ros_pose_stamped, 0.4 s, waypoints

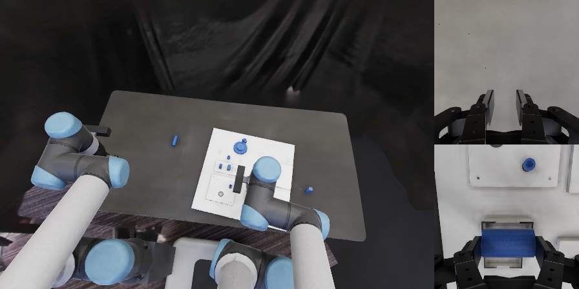R 273 -170 67, 0 0 -100, 99 -13 0, 55. L 310 381 140, 0 -1 -100, 0 -100 1, 25. Camera 40 -42 951, 44 3 -90, 10 -100 2
right_pose: {position: {x: 0.2727, y: -0.1703, z: 0.0673}, orientation: {x: -0.751, y: -0.661, z: -0.001, w: 0.000}}
right_gripper: {position: 0.0546}
left_pose: {position: {x: 0.3098, y: 0.3813, z: 0.1398}, orientation: {x: 1.000, y: 0.000, z: -0.002, w: 0.003}}
left_gripper: {position: 0.0251}

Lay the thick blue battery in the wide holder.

right_pose: {position: {x: 0.2730, y: -0.1702, z: 0.0646}, orientation: {x: -0.751, y: -0.660, z: 0.000, w: 0.001}}
right_gripper: {position: 0.0143}
left_pose: {position: {x: 0.3097, y: 0.3811, z: 0.1398}, orientation: {x: 1.000, y: 0.001, z: -0.002, w: 0.003}}
left_gripper: {position: 0.0250}
